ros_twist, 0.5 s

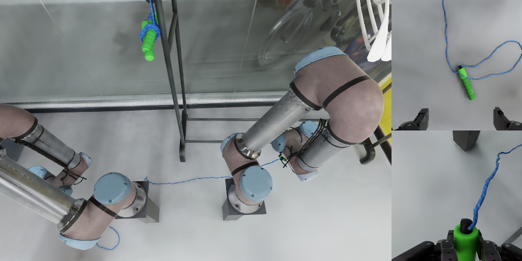R 229 -532 446, 0 -1 -100, 73 69 0, 32. L 78 675 366, -6 12 -99, -95 -30 2, 87. Camera -196 -41 1506, 50 -1 -87, -3 -100 -1

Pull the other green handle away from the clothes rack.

right_twist: {linear: {x: -0.088, y: -0.057, z: -0.008}, angular: {x: -0.03, y: -0.01, z: -0.29}}
right_gripper: {position: 0.000}
left_twist: {linear: {x: 0.000, y: 0.000, z: 0.000}, angular: {x: 0.00, y: 0.00, z: 0.00}}
left_gripper: {position: 0.088}
